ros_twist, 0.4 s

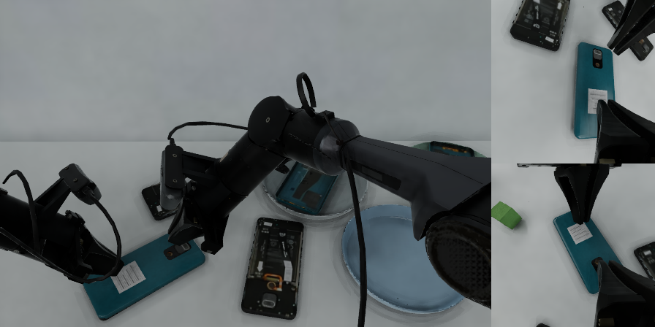R 380 112 54, -10 63 -77, 99 14 -2, 6. L 339 197 44, 13 -60 -79, -77 -56 31, 6. Camera 27 20 524, 72 -1 -69, -1 -100 0

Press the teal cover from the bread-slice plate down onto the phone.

right_twist: {linear: {x: -0.005, y: 0.032, z: -0.035}, angular: {x: 0.00, y: 0.00, z: 0.01}}
right_gripper: {position: 0.006}
left_twist: {linear: {x: -0.001, y: -0.001, z: -0.012}, angular: {x: 0.02, y: -0.02, z: 0.01}}
left_gripper: {position: 0.005}
